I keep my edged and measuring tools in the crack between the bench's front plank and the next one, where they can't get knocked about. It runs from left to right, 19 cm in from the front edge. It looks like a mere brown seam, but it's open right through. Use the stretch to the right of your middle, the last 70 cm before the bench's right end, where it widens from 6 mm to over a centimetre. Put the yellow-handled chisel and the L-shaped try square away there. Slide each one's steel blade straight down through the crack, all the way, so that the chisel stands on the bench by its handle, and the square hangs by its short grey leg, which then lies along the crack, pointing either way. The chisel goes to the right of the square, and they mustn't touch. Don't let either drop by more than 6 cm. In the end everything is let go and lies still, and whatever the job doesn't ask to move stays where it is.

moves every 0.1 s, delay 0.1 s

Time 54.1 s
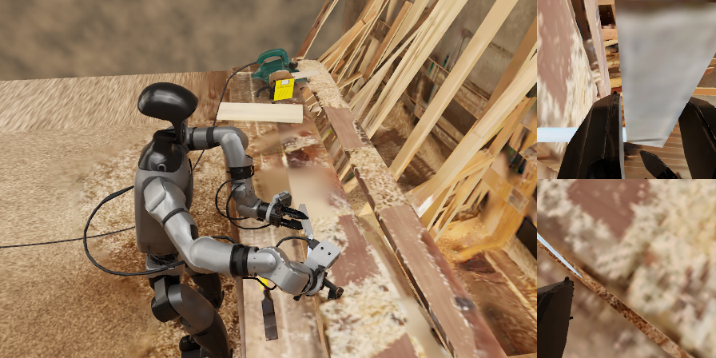C536 R535681387549571551570502429080e468650380 L526682438593503463503400501029e475638473

L499509498
L498508497
L498507497
L498506497
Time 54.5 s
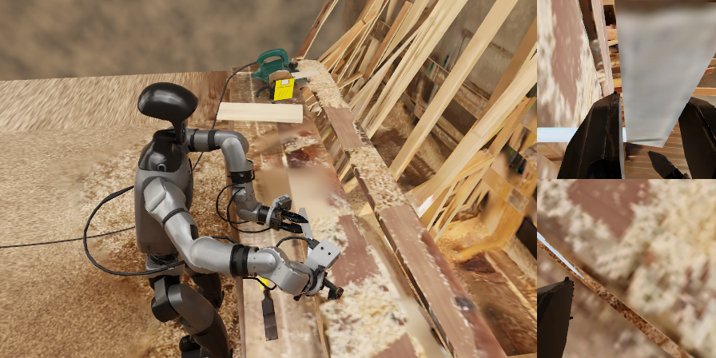C536 R535681387549571551570502429080e468650380 L526685438593503463503400501029e475641473

L498506497
L498504497
L498504498
L497504498e501506502
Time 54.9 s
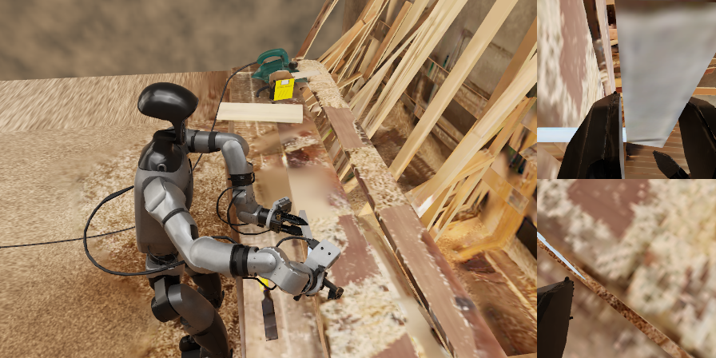C536 R535681387549571551570502429080e468650380 L526687438593503463503400501029e475643473

L497505498
L498504497
L498503496
L498504496
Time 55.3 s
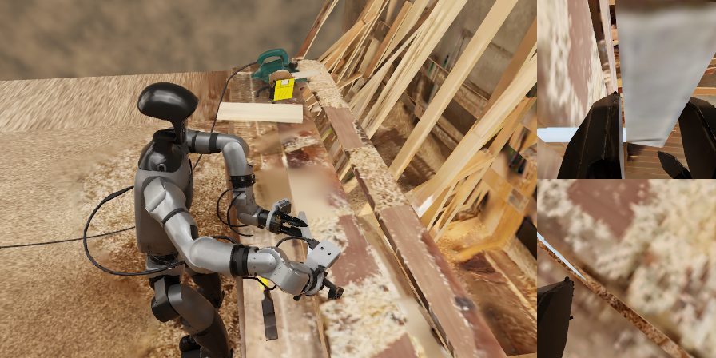C536 R535681387549571551570502429080e468650380 L526689439593502463503400501029e475645474

L498505496
L498505497
L498505497
L498505497
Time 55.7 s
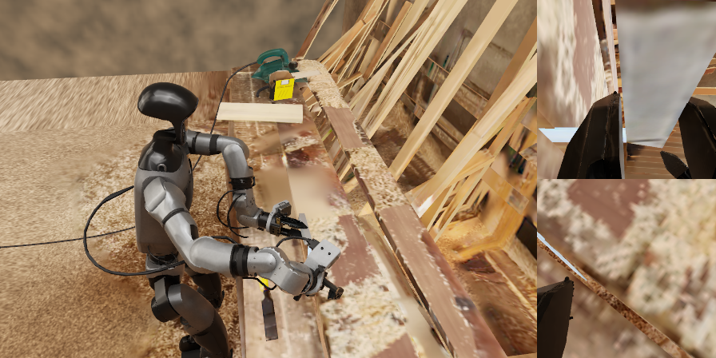C536 R535681387549571551570502429080e468650380 L526691438593502463503400501029e475647473

L497504497
L497502497
L497501497
L497501497
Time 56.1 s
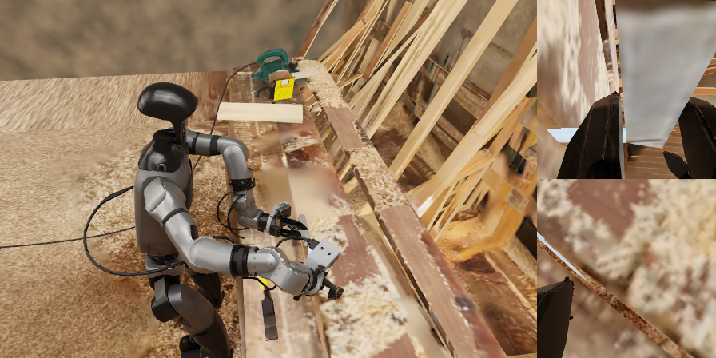C536 R535681387549571551570502429080e468650380 L526692438593502463503400501029e475648473

L497501497
L497501497
L498501497
L498501498
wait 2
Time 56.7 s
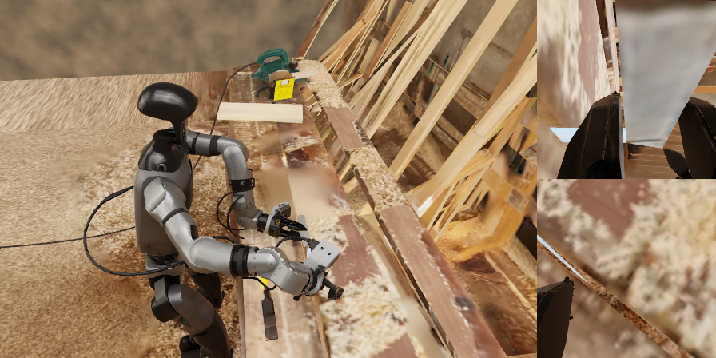C536 R535681387549571551570502429080e468650380 L526692438593502463503400501029e475648473

hold
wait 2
L500500500500500500514
L500500500500500502512
L500502500500500504523
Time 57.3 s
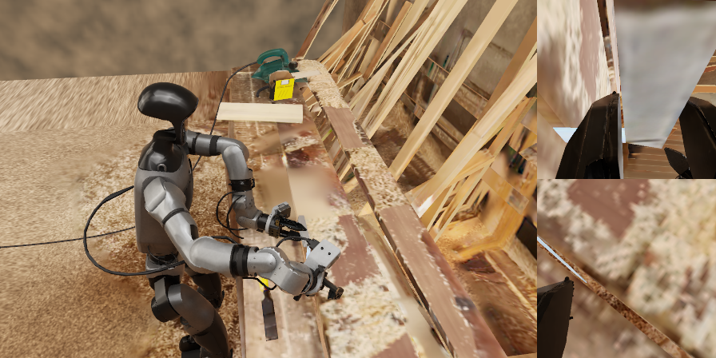C536 R535681387549571551570502429080e468650380 L526692438593503462503400501035e475648473

L501502500499500506513
L501503501499499506520
L501502501499499506514
L501503501499499507521
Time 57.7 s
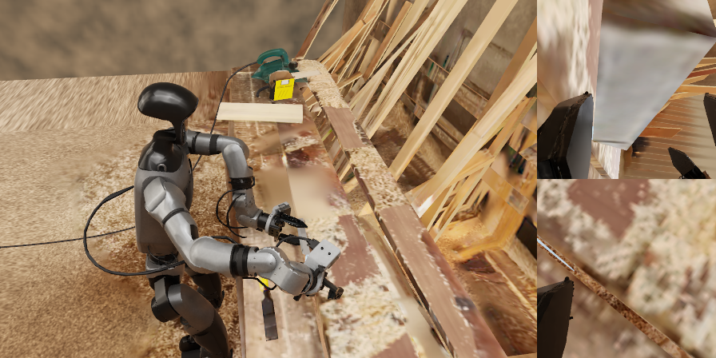C536 R535681387549571551570502429080e468650380 L525693437592509462510400500066e475646473

L501503501499499508514
L500503501499499507507
L500502501499499505500
L500502501499499503500
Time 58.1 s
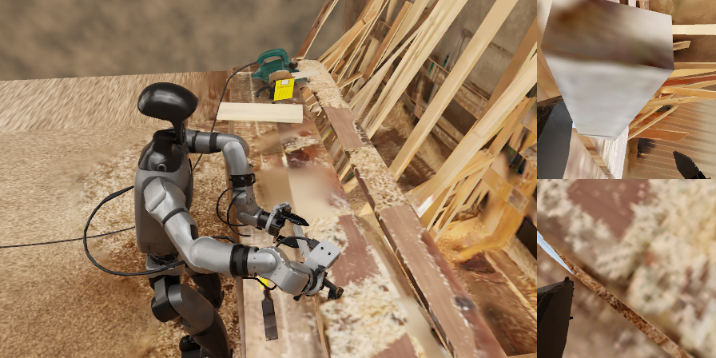C536 R535681387549571551570502429080e468650380 L526693438591514462515401501079e475645474

hold
R496501503497497501491 L496499503
R493502506494495502491 L491497505
R490504508492493503490 L486495507
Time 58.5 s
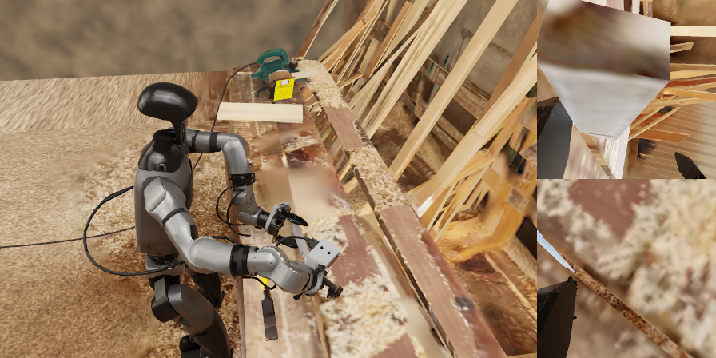C536 R535681388548571551572501430074e468650380 L525694438591516462517402501080e475644474

R489504508492493504494 L485495507
R488505507492493504500 L484496507
R489505506492493504500 L485496506
R489505506492493504500 L488493506499500502500
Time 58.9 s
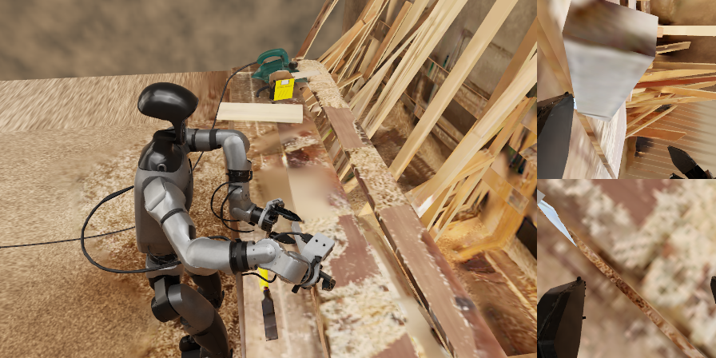C536 R531682391541578548578497437067e466649379 L520691440591514462516401502080e476641476

R489504507492494504500e496492497 L490493505500500504500
R489503507492494503500e496491496 L491491504500500504500
R489504509493493503500 L491491503500501504500
R492504508496494503500 L493495504500500504500
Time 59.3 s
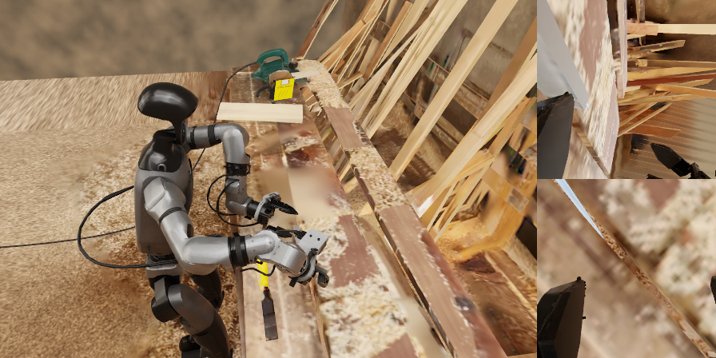C536 R527683393534584542583495444067e465647378 L517685441591514461516401503080e475636477

R493502506496496502500 L496495502500501505500
R493502505495496502500 L499494501500501507500
R492502506495495502500 L500491501500502508500
R492503505495496503500 L500491499499503508500
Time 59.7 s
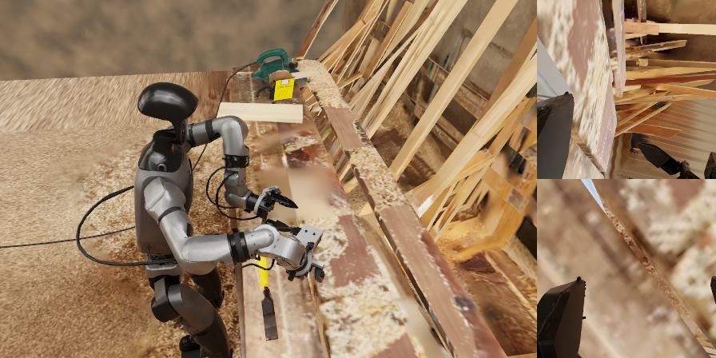C536 R524684396529587540587494451067e465647377 L517681442591516461519402503080e474630479

R492502504494496502500 L499491499499503508500
R493502503494496502500 L499494498499503507500
R492502503494496502500 L500494498499503509500
R492502504494495502500 L502493498498504510500
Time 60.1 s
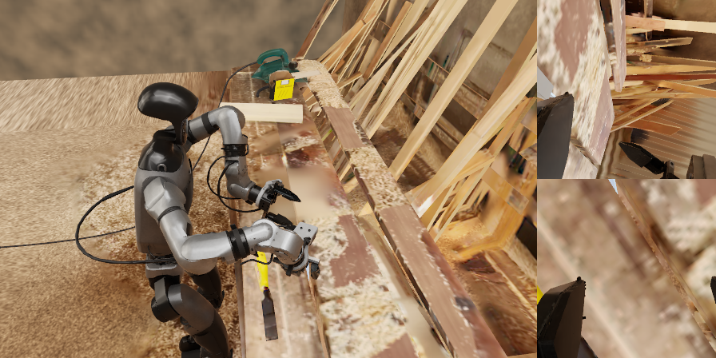C536 R521685398524590536590494457067e465646377 L518676442588521458525403504080e472624483

R490502505493494502500 L503490499498505511500
R490503506493494502500 L503492498498506512500
R492502504494495501500 L502494498499505510500
R492502504494496501500e499492500 L503494498499504510500
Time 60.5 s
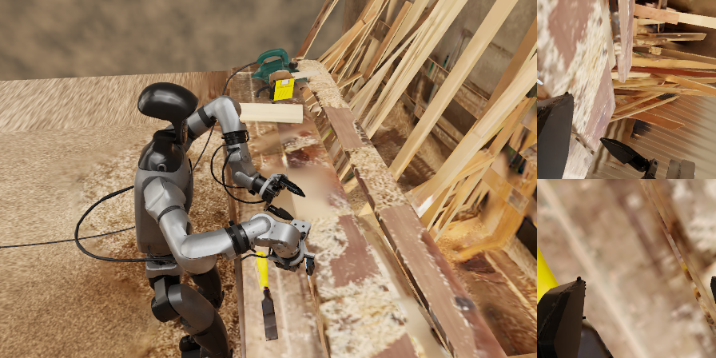C536 R518687400518593531593494464067e464645377 L520671442583529453536407505080e469619488

R491502504493495501500e500491500 L505491499498504510500
R489504507494494503500 L506488499498504510500
R488507508494494504500 L506488498498505510500
R491504505495496502500 L504490498498504509500
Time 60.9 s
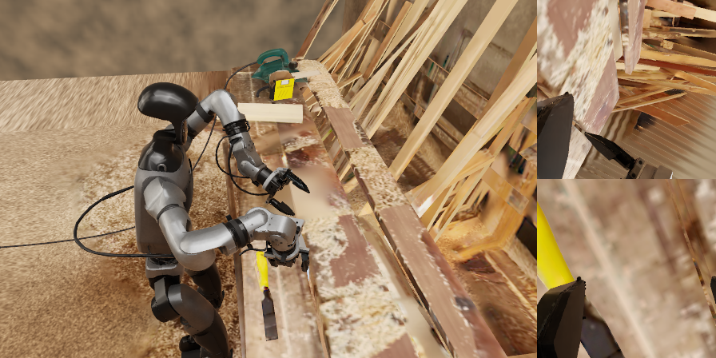C536 R514687402514596524596493472067e464643377 L522667442578537449546411506080e466616492

R491504505494495501500 L505489498497504509500
R491503505494494501500 L505488498497504509500
R490503505493494502500 L506485498497505509500e495495503
R490503505493494502500 L506484497497505509500e496496501
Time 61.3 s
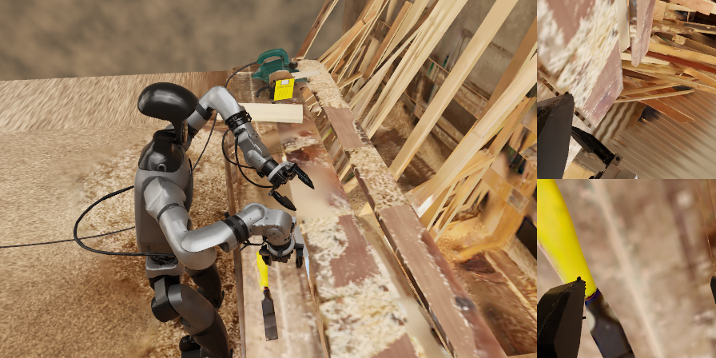C536 R510689405510598519598494480067e465642377 L524663442571543444555416506080e465615495

R492503504494495501500 L506487499498504508500
R491504505494495501500 L505491500498503508500
R490504505494494501500e503493502 L505491500498502507500
R490504506494494501500e504493503 L504491499497501506500
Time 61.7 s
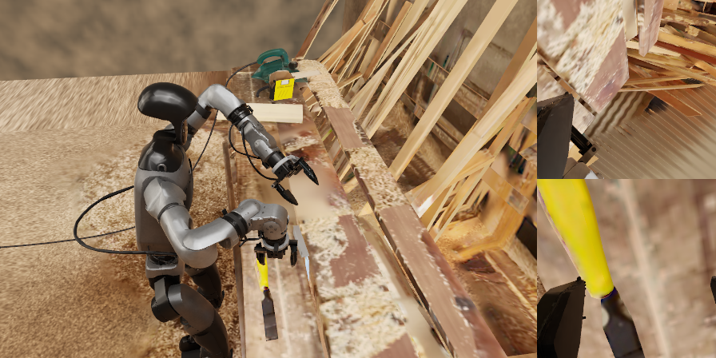C536 R506690407507599512599494488067e466642378 L525659442564548440562421504080e464613495

R488505505494494503500 L503492498497501505500
R489506505495495503500 L503494499497501505500
R491504504495495502500 L502496499498501504500
R494503503496496500500 L502498499498501502500
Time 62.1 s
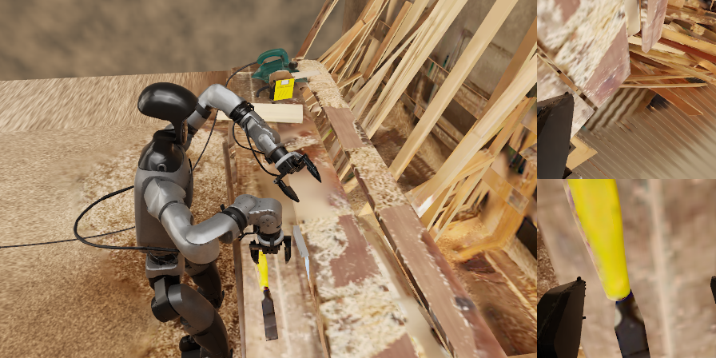C536 R502691409504600506600496497067e467640379 L526657442561550438565424504080e464614496

R495503503496496500500
R495503503496497500500
R496502503497497500500
R497502502497497500500e503494503
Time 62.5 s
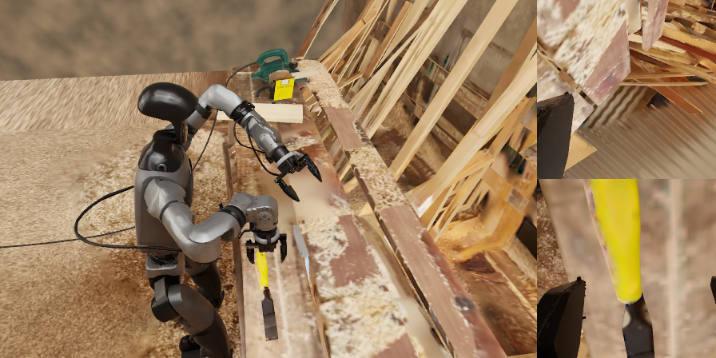C536 R500692410502600502600498502067e468640380 L527656442560550438566425504080e464614496

R498501502497497500500e503494503
R495503502498498501500
R494505501498499502500
R496503503498498501500
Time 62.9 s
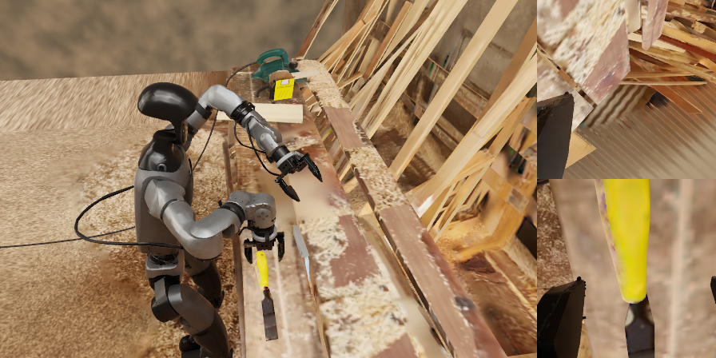C536 R498692411502600498600498506067e469638381 L527656442560550437566425504080e464614496

R497502503
R498501502498498500500
R498501502498498500500
R498501502498498500500
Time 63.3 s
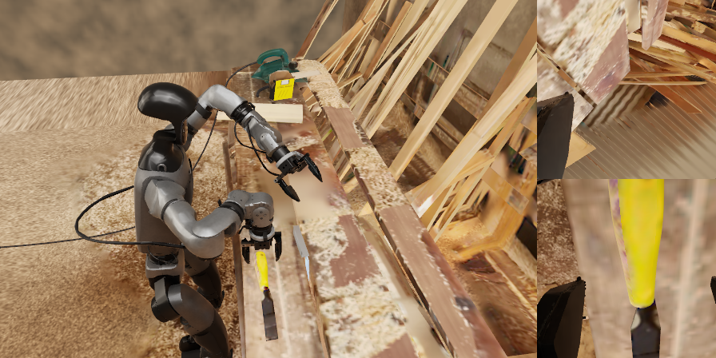C536 R496693412501600496600499509067e470638381 L527656442560550437566425504080e464614496

R498502502498498500500
R499502502498498500500e504495504
R499501502498498499500e504494504
R497502501
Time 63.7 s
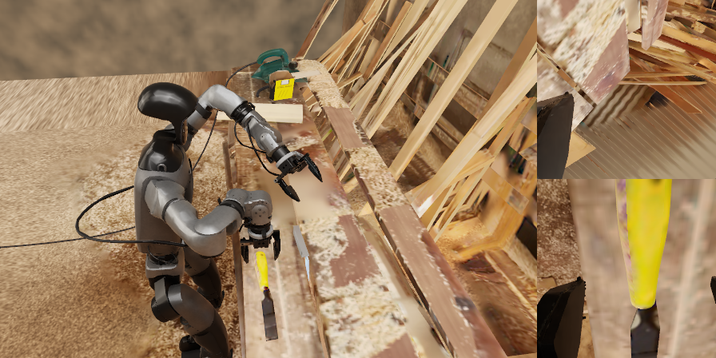C536 R496693413502600494599499513067e471637382 L527656442560550437566425505080e464614496

R497503499
hold
hold
hold
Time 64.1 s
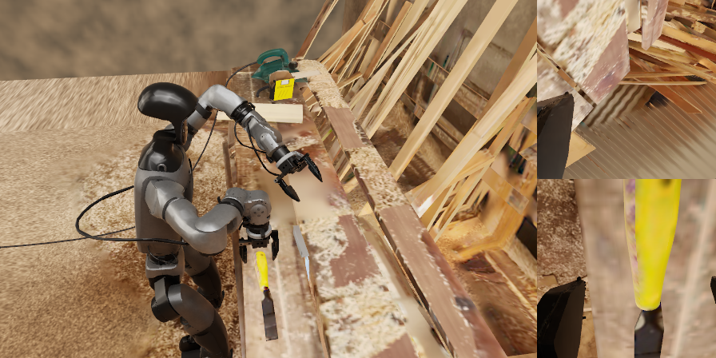C536 R495693413501600493599500513067e471637383 L527656442560550437566425505080e464614496

hold
R502509505
R503516509500499500500
R503518509
R504515506
R505509503
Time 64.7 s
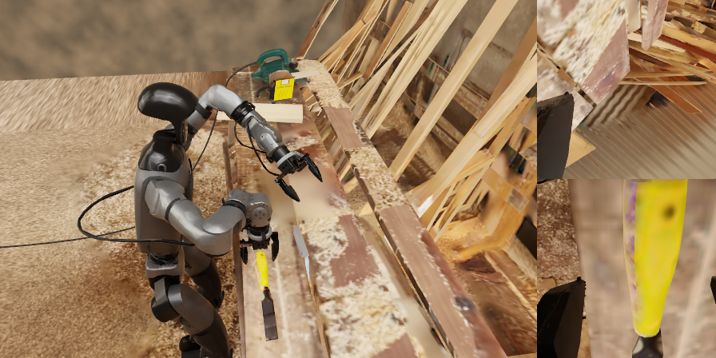C536 R495698416500600493599501515067e474640385 L527656442560550437566425505080e464614496

R504508501
R503508500
R502509500
R503508499
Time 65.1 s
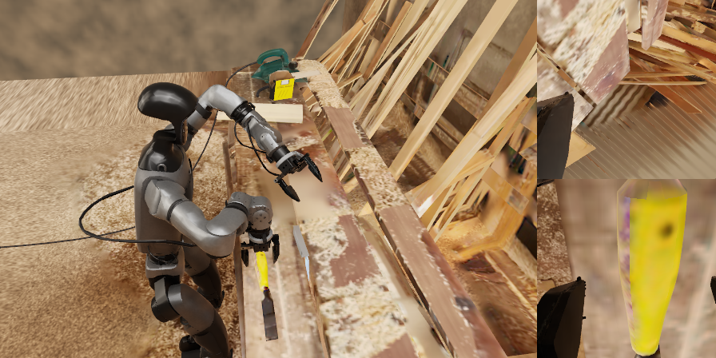C536 R495701417500600493599501514067e475642386 L527656442560550437566425505080e464614496

R503508499
R503508500
R502506500
R502503500
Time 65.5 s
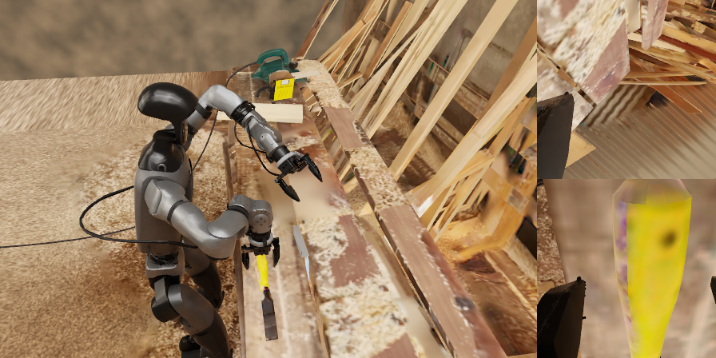C536 R495704416500600493599501513067e475644386 L527656442560550437566425505080e464614496

R502501500
hold
hold
hold
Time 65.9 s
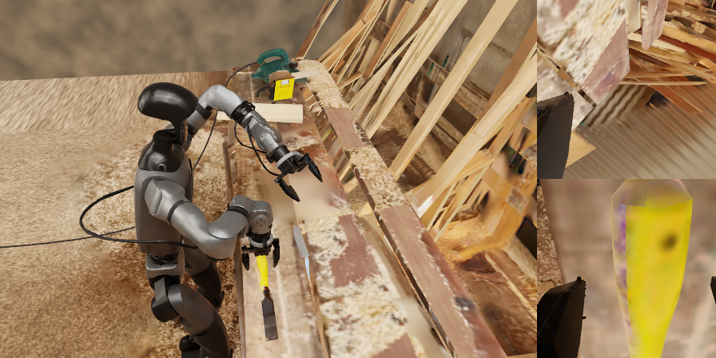C536 R495704416500600493599501513067e475644386 L527656442560550437566425505080e464614496

hold
hold
hold
hold
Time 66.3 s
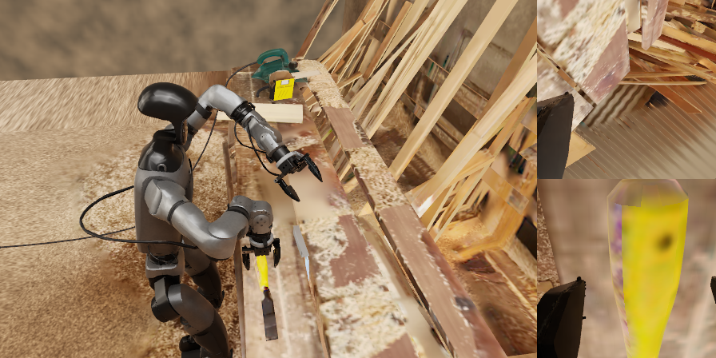C536 R496704416501600493599500513067e475644386 L527656442560550437566425505080e464614496

R500500500500499500460
R500500500500499500460
R500500500500500500460
R499500499500500501467
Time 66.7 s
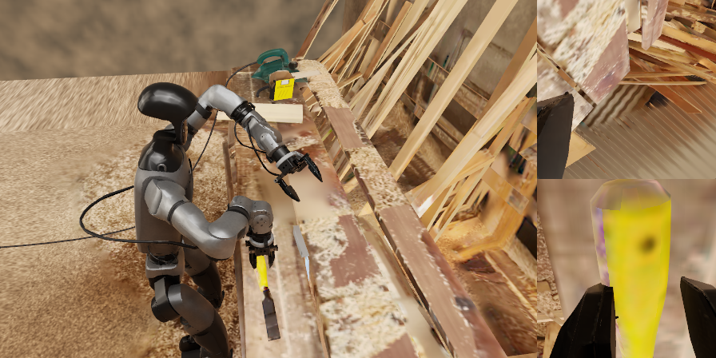C536 R496705417502600493599499514033e475644386 L527656442560550437566425505080e464614496

R499500499500500501469
R499500500500500501469
R499500499500501500469
R503484499
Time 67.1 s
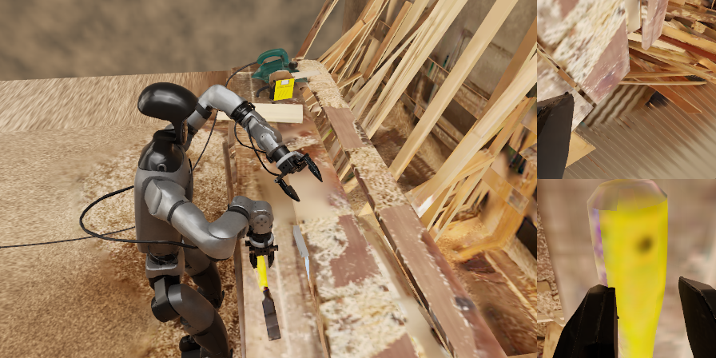C536 R496705417501600493599500515032e475644386 L527656442560550437566425505080e464614496

R506468498
R506472500
R501488502
R499498502
